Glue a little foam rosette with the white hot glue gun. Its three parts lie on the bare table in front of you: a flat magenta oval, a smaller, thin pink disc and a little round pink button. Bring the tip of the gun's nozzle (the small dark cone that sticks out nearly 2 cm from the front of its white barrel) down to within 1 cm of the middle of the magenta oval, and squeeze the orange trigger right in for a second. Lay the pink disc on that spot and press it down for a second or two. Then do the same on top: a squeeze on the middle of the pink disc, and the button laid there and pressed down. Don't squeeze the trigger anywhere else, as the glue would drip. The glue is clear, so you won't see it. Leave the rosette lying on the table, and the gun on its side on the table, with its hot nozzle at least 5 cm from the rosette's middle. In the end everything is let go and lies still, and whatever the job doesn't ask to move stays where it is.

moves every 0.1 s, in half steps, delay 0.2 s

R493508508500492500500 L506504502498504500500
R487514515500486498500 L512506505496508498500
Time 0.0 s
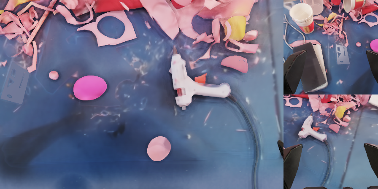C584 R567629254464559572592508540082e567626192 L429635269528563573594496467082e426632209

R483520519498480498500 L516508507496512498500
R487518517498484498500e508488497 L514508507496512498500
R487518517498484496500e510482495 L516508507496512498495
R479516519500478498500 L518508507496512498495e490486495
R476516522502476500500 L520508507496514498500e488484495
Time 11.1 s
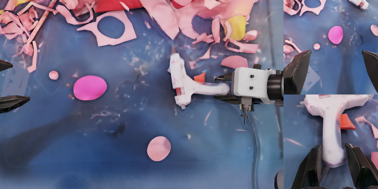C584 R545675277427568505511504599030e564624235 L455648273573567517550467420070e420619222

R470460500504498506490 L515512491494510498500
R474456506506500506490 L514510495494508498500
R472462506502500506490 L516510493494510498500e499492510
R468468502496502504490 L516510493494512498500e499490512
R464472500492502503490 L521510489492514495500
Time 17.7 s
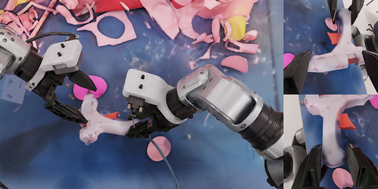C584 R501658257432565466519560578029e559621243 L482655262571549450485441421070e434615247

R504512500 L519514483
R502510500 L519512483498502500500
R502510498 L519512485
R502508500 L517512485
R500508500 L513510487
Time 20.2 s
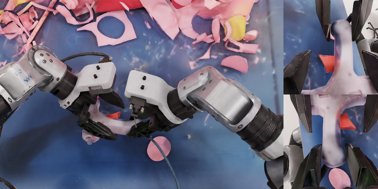C584 R501662257432565466519560578029e559622242 L494662255570549448482442421070e437618248

L500502494
L500500496
hold
hold
hold
hold
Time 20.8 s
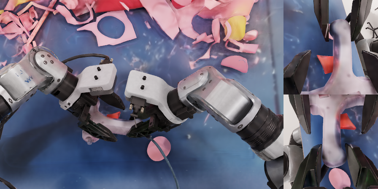C584 R501662257432565466519560578029e559622242 L494662254570549447482441421070e437618248

L500502498500500500486
L498506498500500500486
L498506498502500500460
L498504500502502500460
L498502498500502500460
L496504500500500502462
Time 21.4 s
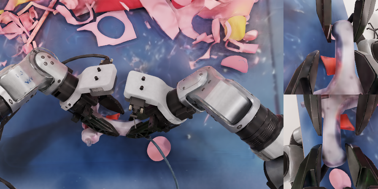C584 R501662257432565466518560578030e559622242 L495663254570549448482442421043e437619248

L496504500500500502462
L496504500500500502462
L496504500
L496502500
L496502500
L496502500
L496502500
L496502500
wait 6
L498502500500500502532
L498502500500500502532
L498500498498500500527
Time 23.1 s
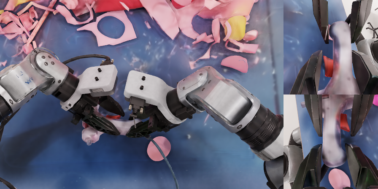C584 R501662257432565466519560578029e559622242 L495663254570548448481442421041e437619248

R500502504 L502498498498500498507
R500502504 L504498500
hold
hold
hold
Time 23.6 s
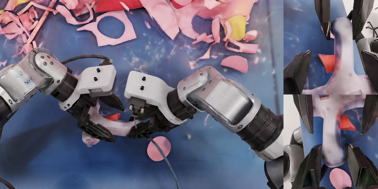C584 R501662257432565466518560578029e559622242 L494663254569549447481441421069e437619248

hold
L494494506
L485488511
L477484516
L474480522
R498500496 L474480524
